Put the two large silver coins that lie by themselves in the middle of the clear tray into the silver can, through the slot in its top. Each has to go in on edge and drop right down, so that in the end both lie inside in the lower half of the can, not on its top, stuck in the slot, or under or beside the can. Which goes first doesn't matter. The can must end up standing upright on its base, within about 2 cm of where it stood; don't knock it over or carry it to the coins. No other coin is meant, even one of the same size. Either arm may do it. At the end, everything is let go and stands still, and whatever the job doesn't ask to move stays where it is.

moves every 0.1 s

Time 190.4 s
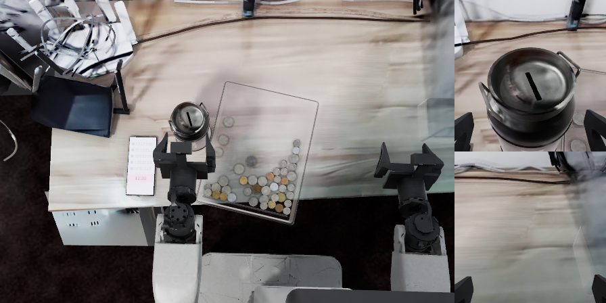C577 R602776317505538592600498496090e590762159 L477774323502538593600500498089e478763164

R485503499498494499495 L500486496500502498500
R472508498495489498495 L500473492499505496500
R473508498495489498500 L500472493500505496500
R478506499496490497495 L501476495499505497500
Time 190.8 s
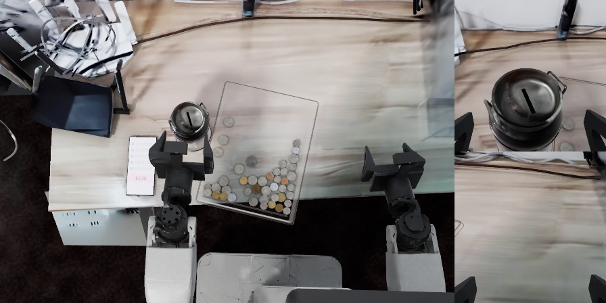C577 R591778316493543590600497509084e594762159 L478764321508538592600495494089e476762164

R473507498495489497494 L507478495498507494500
R474507498496490498500 L507478497499507495500
R476507499496490498494 L509485502500507495491
R473509499495488497495 L514490508499508493491
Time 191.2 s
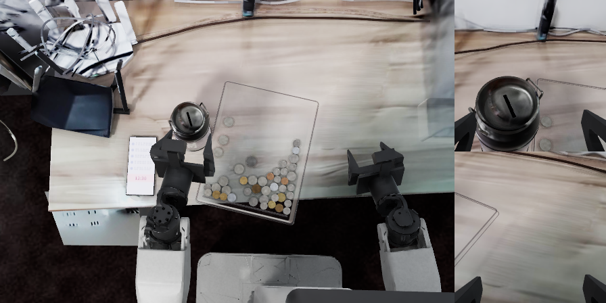C577 R578781316480548585597496525074e600762162 L482758320520539590598486484082e473763165

R477507500496489497500 L514493508499507494500
R477506500496490497495 L513493510500507495494e486505515
R474508499495489497494 L516495510499509493494e483504517
R475507499496489498500 L514497508499508495500
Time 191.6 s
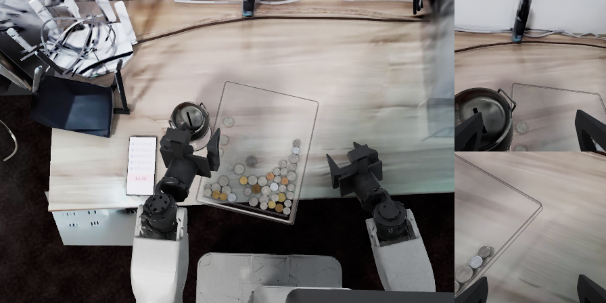C577 R565784315467554577591496541067e607764168 L488755323533538587594477474074e469765171

R477506501496490497494 L514494509499507495493
R475508500495489496494 L518495509498508493493
R476506500496490498500 L516496509499507494500e486503517
R478505502497490498495 L514494510500507494493e482502517
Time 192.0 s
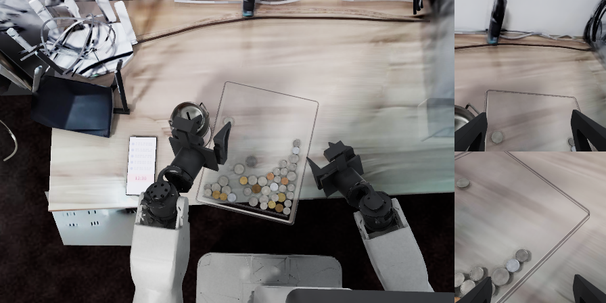C577 R554786315457559568583497555060e612766176 L495753326545536582588468466066e467767178

R474508501496489497495 L515495510499509494493
R476508500496490497500 L512496509499507495500
R478505503497490497494 L514493510500507494493
R474507502496488497494 L518494509499509492493e482501520
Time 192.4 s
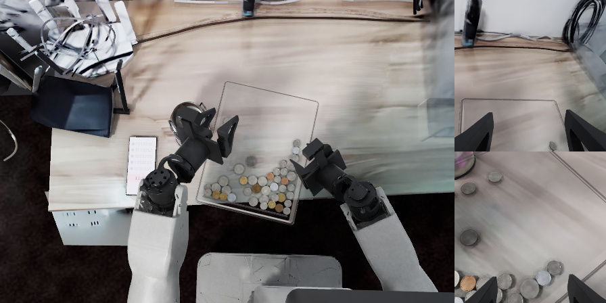C577 R541789313448564556573499568051e615767185 L502751329557532576580459457056e463768184

R478507502496490498500 L514497508498507494500e478499518
R479505505497491497495 L511496510499507496493
R474507503496489497495 L512495511499507495493
R475507501496490498500 L513495509499507494500
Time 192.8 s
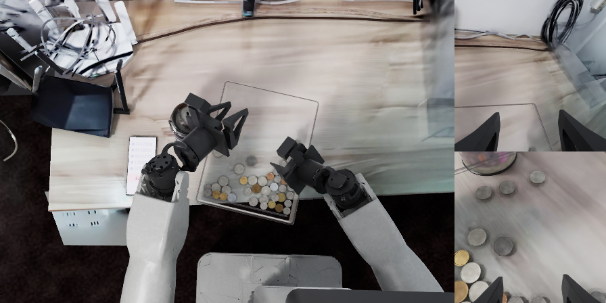C577 R529793313442569543561502580044e617768198 L508750332566528569572452450047e458768192

R478504505497491498494 L515494509500507494493e479497520
R476506504496490497494 L515496509499507493493e474496521
R475506502496490498500 L511497509499507496500
R487508506498494498500e493501518 L504496510500505497493
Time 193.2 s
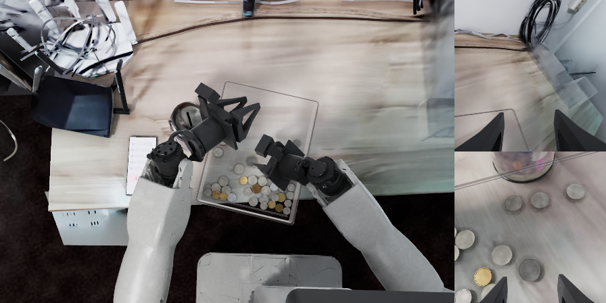C577 R519795313438572530549505587038e617768209 L514748335575523562563445445039e452767199

R495512506499497499500 L507495507500504496493e483496515
R495514502499499499500 L507497504500504497500e478494512
R493513498498498500500 L503499503500503499500
R495509499 L498499506500501500500
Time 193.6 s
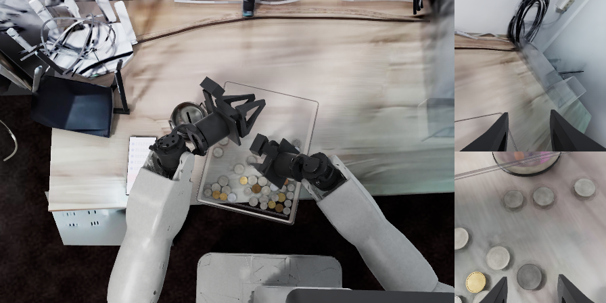C577 R517800313438574527546506589038e615769211 L518747336579521558558442442033e447766203

R498507502499499500500 L502498504500502498500e482494509
R498506502 L503498503500502498500e478492509
R498506502500499500500 L500500502500502500500
R497507500 L496499505501501500500
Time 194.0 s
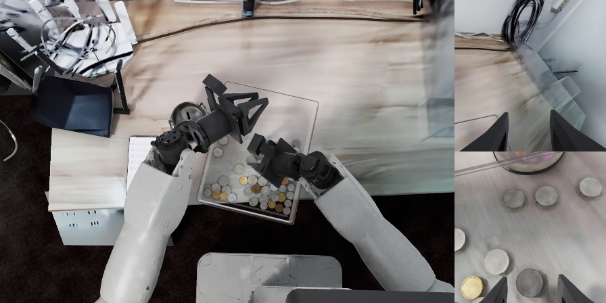C577 R516803313438574526545506589038e614769212 L519747337581519556555440441033e443764206

R498505500499499499500 L500498503e485494507
R499502501 L499499502e486494505
R501499503e496501498 L497501501
R502500502e496501496 L496499503
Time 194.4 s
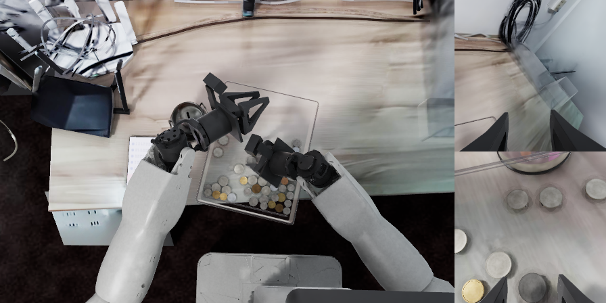C577 R515803314438574525543506590038e613769213 L520746337582518554553440440033e440763208

R502501501 L498499502
R502502499 L498500501
R501502499
hold
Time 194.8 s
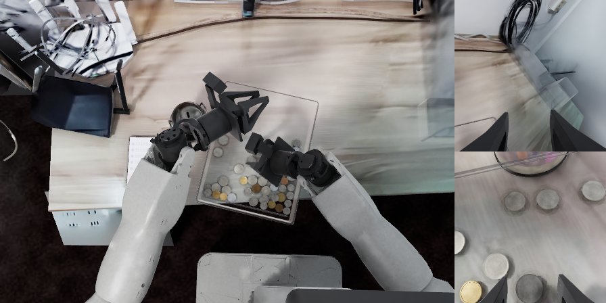C577 R515803314438574525543506590038e613769213 L520746337582518555553440440033e440763208

hold
hold
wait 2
R500503500
R500506500
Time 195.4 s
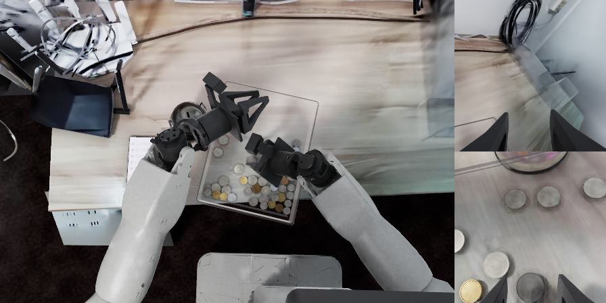C577 R515804314438575524544507590038e613769213 L520746337582518555553440440033e440763208

R499508499
R499507499
R498507499
R499507500
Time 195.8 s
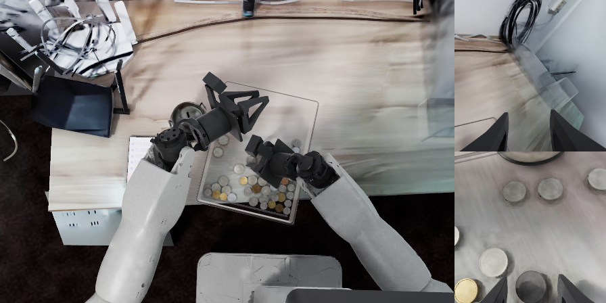C577 R515807313438575524544507590038e612769212 L520746337582518555553440440033e440763208

R499504500
Re495501495
Re495501496
R497498500
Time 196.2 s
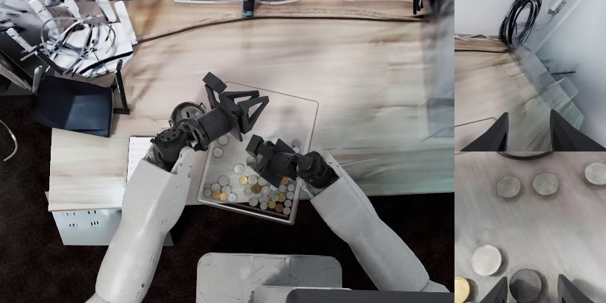C577 R516808314439575525544506589038e611770211 L520746337582518555553440440033e440763208

R497499499
R498499499
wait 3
R498499499
R497500498
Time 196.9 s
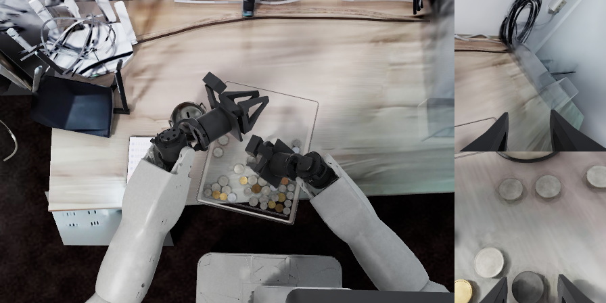C577 R515808314438575525544506590038e611770211 L520746337582518555553440440033e440763208

R497500498
R498501498
R500501499
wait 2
R501502500
R501503501
R500504500
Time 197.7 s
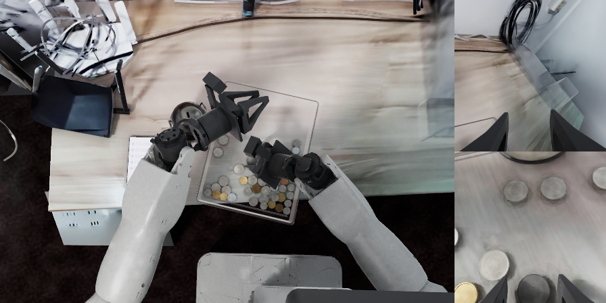C577 R514808313438574525544507590038e610770211 L520746337582518555553440440033e440763208

R500505500
R500505500
R500505500
R500504500
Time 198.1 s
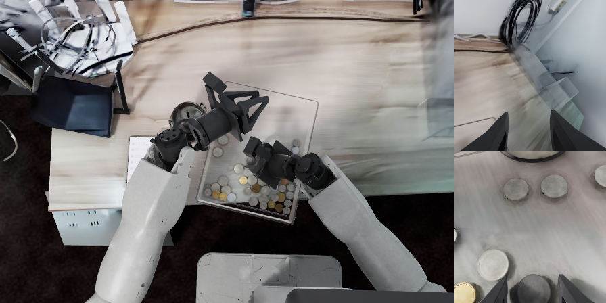C577 R514809313438574525543506590038e610770211 L520746337582518555553440440033e440763208

R500500500
hold
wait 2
R500501500500500500479
R500500500500500500479
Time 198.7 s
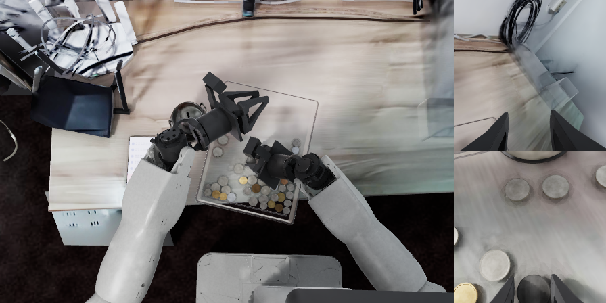C577 R514809313437574525543507590026e610770211 L520746337582518555553440440033e440763208

R500501501500500500490
R501500501501500500493
R501500501501500500493
R501501501500500500493
R504486503502499501490 L501501501500500500485
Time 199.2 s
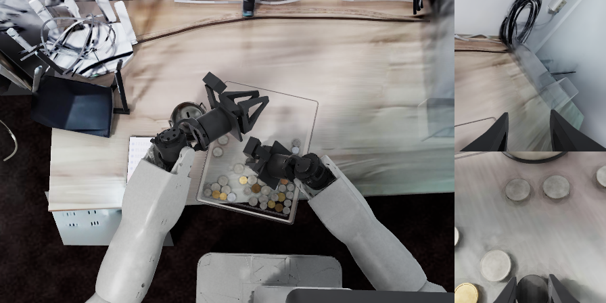C577 R514808313437574525543507590024e611770211 L520746337582518555553440440029e440763208

R507472505504497502490 L503502501500500500485
R507464506505496502504 L504502501500500500493
R516467513509494503500 L504501502e488495505
R522470517512492505490 L506502502e486494506
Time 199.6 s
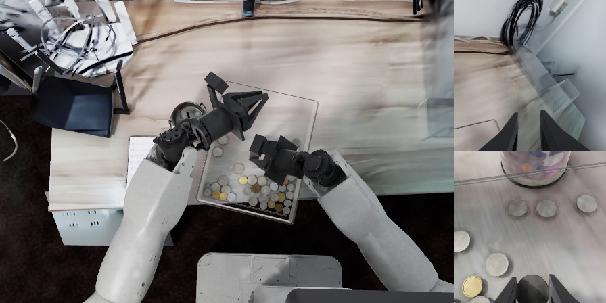C577 R517797315433569527537499593024e616768213 L522747337582517555553440440018e439763208

R519482513509494504490 L502502500
R520484511509494503504 L499501503
R519478511511491505500 L504501502
R514482508508493504490 L504501502e494497505
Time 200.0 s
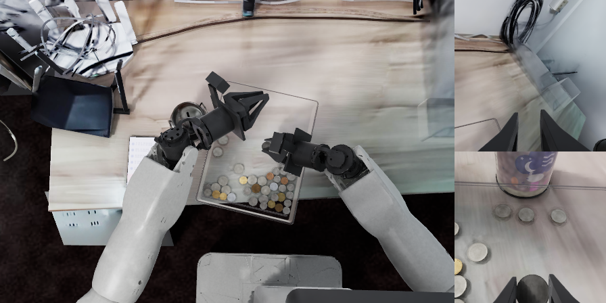C577 R524790320426561529528488595024e625765214 L522748338581518555554440440018e436762210

R519480514509494503490 L505502501e492496505
R520476514512491505504 L504502501
R515482510508493504500 L501501502
R517482513509494503490e511494506 L503501502
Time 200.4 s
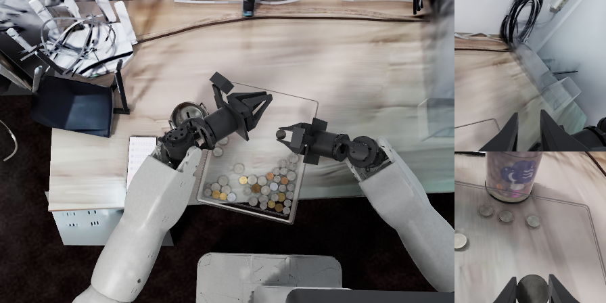C577 R532783325421553530520476595024e632762217 L523749338582518555554441440018e435761211

R515475514512491505490 L504502502
R508471515514489506504 L506503502
R503470517514489506500 L507502501e498499505
R501470520514490506490 L507502502e497498505
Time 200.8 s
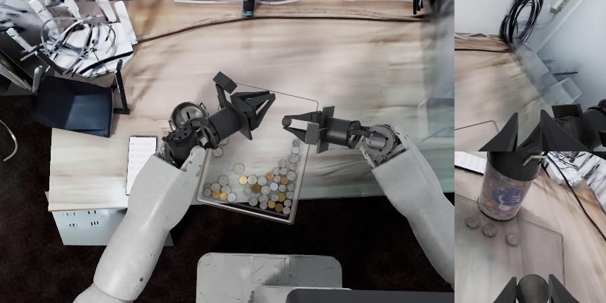C577 R534772330412540527509459591024e635761221 L525750339582518555553440440018e436761212

R499469519514490506490 L505503502
R499472517513490506490 L504503502
R500475514511492505504 L504502502
R500480512509494504500 L504501502
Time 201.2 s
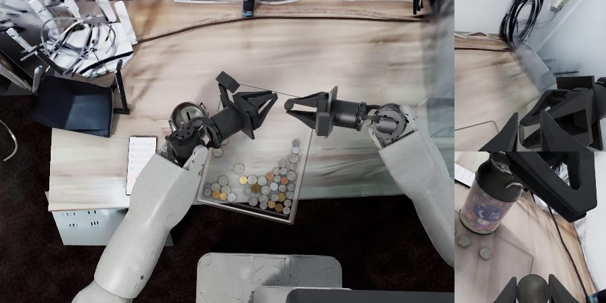C577 R534763337407530522502444583024e635759229 L526751339582518555554440440018e435761213

R499488506505496502490 L503500501
R499490505504496502490 L503500501
R499489504505496502504 L503501501
R499489505505496502500 L503501500
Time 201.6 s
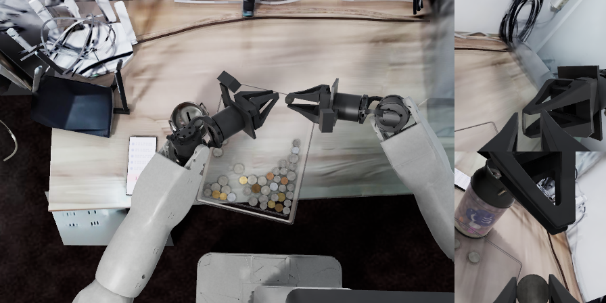C577 R534760339406526520499439579024e634758232 L527752340582518555553440440018e436761213

R499489505504497502490 L503501500
R499490505503497502490 L503500500
R498491504503497502504 L503500501
R499491504504497502500 L503500501
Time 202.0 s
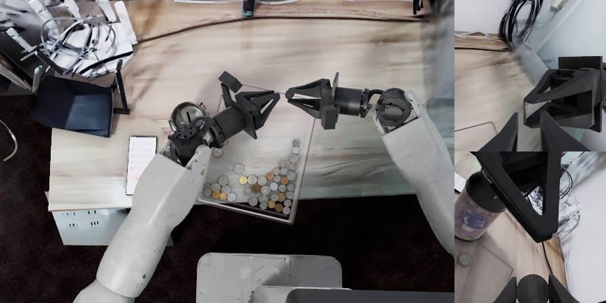C577 R534757341404523517498435576024e634758234 L527752340582518555553440440018e436761213

R499491503503497501490 L502501501
R499494501
R499496500501499500504
R499497499
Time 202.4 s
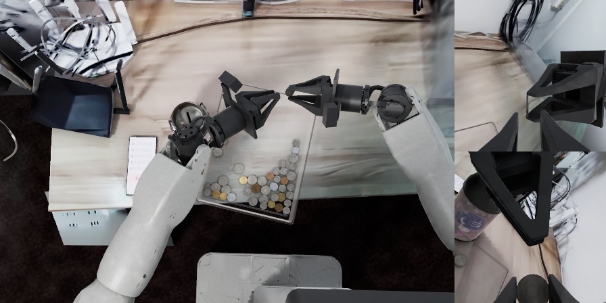C577 R534756341404523516497434575024e634757236 L527752340582518555553440440018e436762213

R499498499500500501490
hold
R500499499500500500504
hold
